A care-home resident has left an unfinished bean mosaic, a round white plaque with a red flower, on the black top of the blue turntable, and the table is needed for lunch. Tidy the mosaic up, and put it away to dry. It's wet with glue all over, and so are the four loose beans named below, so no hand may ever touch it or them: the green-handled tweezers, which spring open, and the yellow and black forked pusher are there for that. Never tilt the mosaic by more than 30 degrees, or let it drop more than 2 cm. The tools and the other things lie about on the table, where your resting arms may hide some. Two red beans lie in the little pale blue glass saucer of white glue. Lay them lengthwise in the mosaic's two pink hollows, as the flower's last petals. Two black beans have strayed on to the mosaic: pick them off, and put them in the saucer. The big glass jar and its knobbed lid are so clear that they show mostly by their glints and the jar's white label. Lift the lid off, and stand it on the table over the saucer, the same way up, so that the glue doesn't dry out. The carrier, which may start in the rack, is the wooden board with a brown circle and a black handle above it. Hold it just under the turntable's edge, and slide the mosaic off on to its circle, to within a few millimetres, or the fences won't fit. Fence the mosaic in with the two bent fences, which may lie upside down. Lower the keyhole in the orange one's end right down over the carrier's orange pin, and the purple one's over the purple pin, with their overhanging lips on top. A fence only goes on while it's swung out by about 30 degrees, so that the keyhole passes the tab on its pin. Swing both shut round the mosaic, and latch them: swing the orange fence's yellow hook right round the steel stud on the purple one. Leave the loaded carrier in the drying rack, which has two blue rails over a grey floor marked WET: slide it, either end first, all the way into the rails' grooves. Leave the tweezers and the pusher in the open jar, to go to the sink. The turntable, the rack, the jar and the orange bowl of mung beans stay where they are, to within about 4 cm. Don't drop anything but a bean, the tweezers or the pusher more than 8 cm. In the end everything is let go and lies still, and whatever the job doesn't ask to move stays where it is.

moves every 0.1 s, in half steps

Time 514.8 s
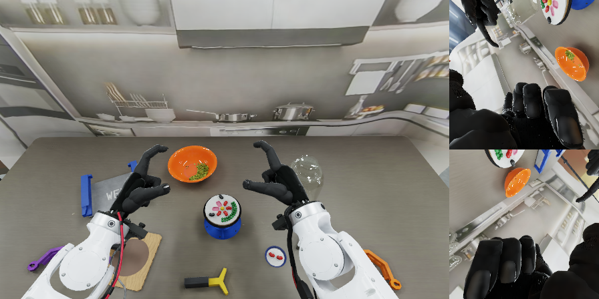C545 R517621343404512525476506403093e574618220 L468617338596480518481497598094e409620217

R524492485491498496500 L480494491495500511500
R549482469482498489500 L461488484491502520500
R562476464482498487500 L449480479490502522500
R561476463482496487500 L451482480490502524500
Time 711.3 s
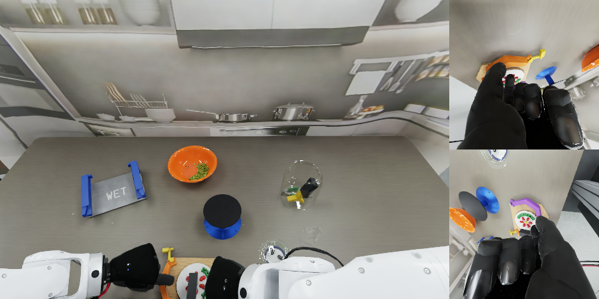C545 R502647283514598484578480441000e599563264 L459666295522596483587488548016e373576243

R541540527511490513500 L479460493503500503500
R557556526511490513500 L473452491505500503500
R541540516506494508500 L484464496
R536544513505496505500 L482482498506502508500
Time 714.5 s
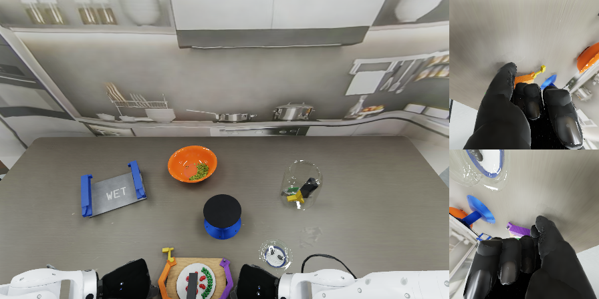C545 R513674292500600499588500452000e599573260 L450674294500600500590500544000e372575241

R471500526500488498500 L524506518498512500500
R476500529500478498500 L520502526500522500500
R480496540502470500500 L516500535502530500500
R481496543502464500500 L517500533500534500500
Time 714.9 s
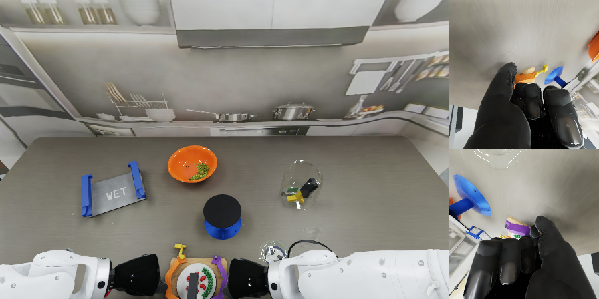C545 R508675296500600498595499468000e594574266 L455674298501600499596500527000e375578246

R482498541504466499500 L515500532500532500500
R483498535504472499500e469504525 L512502528501526502500
R486500525502478499500e475506519 L509504521501520502500
R491500518500490500500 L503502511500512500500
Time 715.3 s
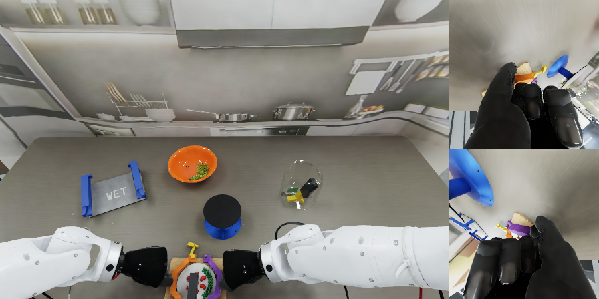C545 R505674301500600499599499486000e588574271 L458674302501600500600500510000e380580253

R492500515500490500500 L502502509500510500500
R490500514500486500500 L504504509500512502500
R488498516502486500500 L508502510500514502500
R490498516502486499500 L506502510500514502500
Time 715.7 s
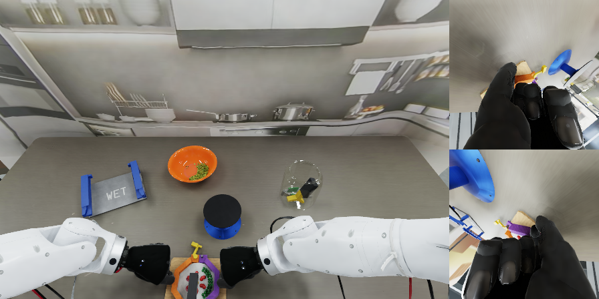C545 R504675302500600499600500496000e585574273 L459674303500600499600500500000e382581256

R486498515502486500500 L510502511500514500500
R488498514502492500500 L508502508500508500500
R489498510 L509502504
R492498508 L508502500
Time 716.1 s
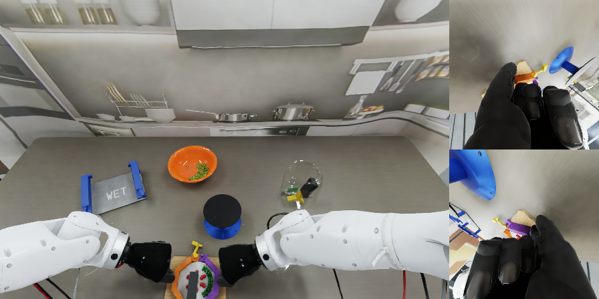C545 R504675303500600498600500501000e583574275 L459674305500600499600500496000e383581258

R492496506 L508502500
R492496506 L508502500
R492498506 L508502500
R492498506 L508502500
R492498506 L508502500
R492496506 L508502500
R492496506 L508502500
R492498506 L508502500
R492498506 L508502500
R492498506 L508502500
R492496506 L500502518498502500500
R492496506 L490500539496502499500
R492498506 L499500564487500501500
R493498504 L505500573475500502500
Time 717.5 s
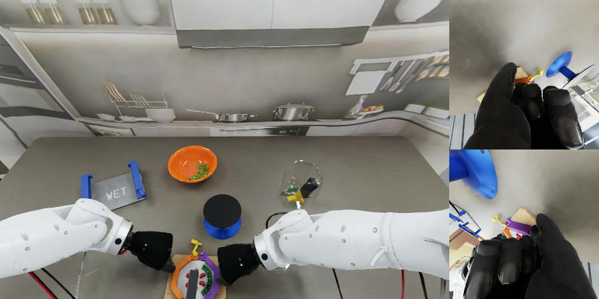C545 R503674303500600499600500501000e583574275 L459674312500600491600499494000e390583265

R497498503 L515500580471498501500
L515502580472496503500
L518502554483498504500
L520502530493498504500
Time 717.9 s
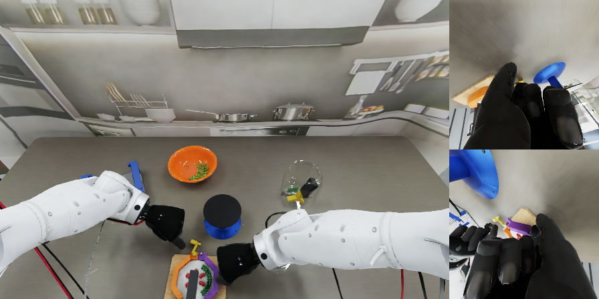C545 R503674304500600499600500501000e583574275 L464674324500597475600499494000e408586277

L518504509
L524502502
L527500500
L530498497
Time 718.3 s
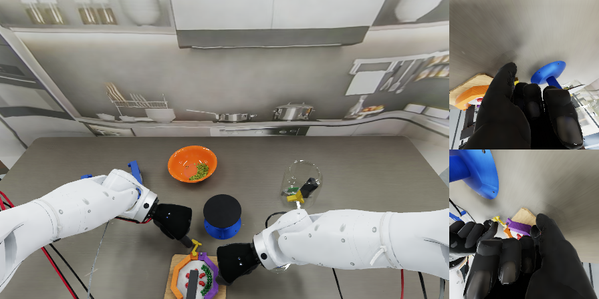C545 R503674304500600499600500501000e583574275 L469674324499597474600500495000e411587278

L530498497
L530500495
L527500492
L521500491
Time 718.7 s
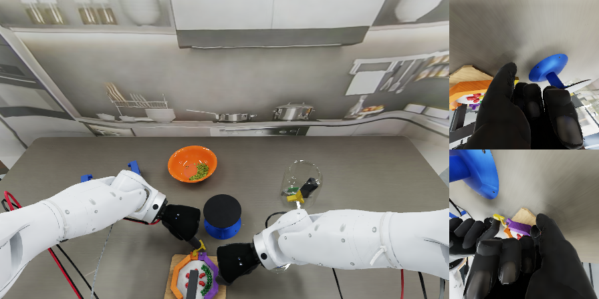C545 R503674304500600499600500501000e583574275 L475674324499597474600500495000e412588278

L516500492
L510500494
L510500494
L510500494
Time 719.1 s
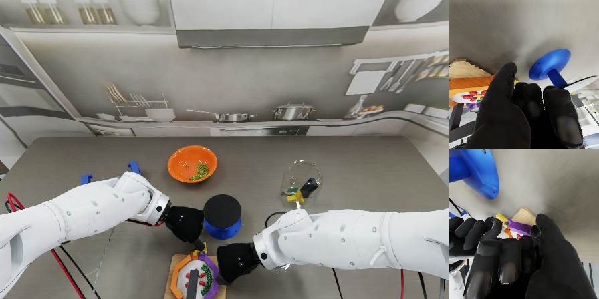C545 R503674304500600499600500501000e583574275 L477674322499597474600500495000e412588278

L512500493
L512500493
L507498496
L505498495
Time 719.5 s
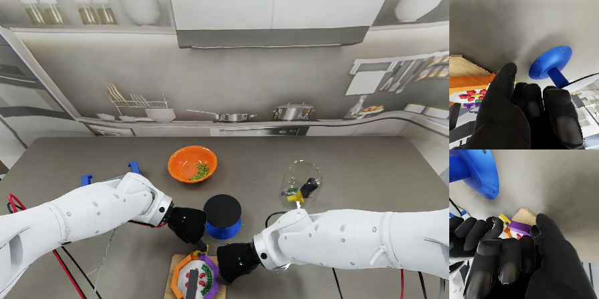C545 R503674304500600499600500501000e583574275 L478674322498597475600500495000e412588277

L503500497
L503500497
L503500497
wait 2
R510488500 L492486498
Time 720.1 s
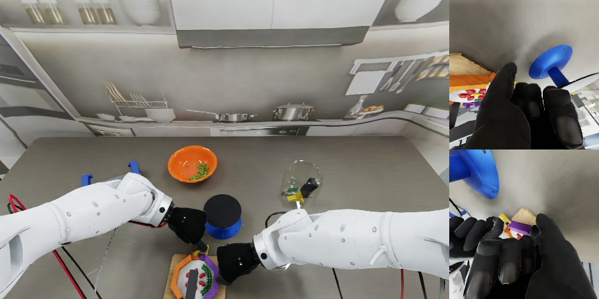C545 R503674304500600499600500501000e583573275 L479674321499597474600500495000e411588277

R521474499 L482470500
R525448500 L473442508
R523428497 L475422510
R540428512500508500500 L486408507515500499500
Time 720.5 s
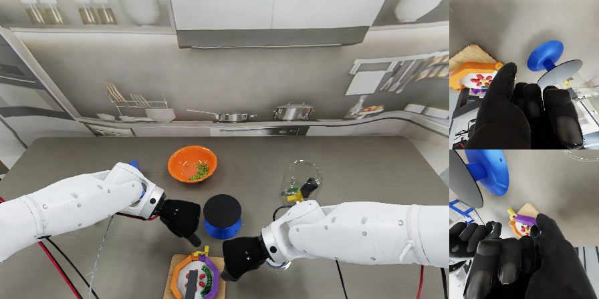C545 R507663303500600499600500500000e590567272 L475662321499597474600500495000e403582276

R560438523500514500500 L491404504525502498500
R571458530500518498500 L499422489528502497500
R567470529502520499500 L504446483528502497500
R562480524500518500500 L506462475523502497500
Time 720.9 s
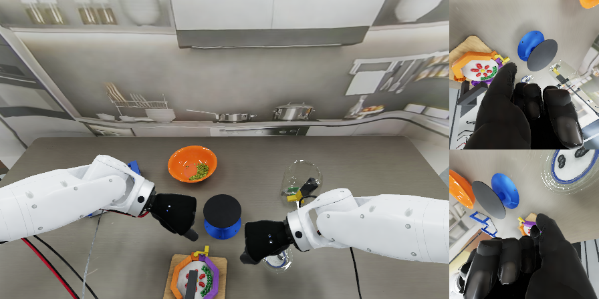C545 R519655309500600500599500487000e599561265 L475649319500600493600499494000e390576269

R562482524500518500500 L509476465523502499521
R566482526500518500500e532496461 L509484455525502500521e460484463
R564482524500518498500e530498462 L510490451523502499516
R560482525500518500500 L508498450523502499525
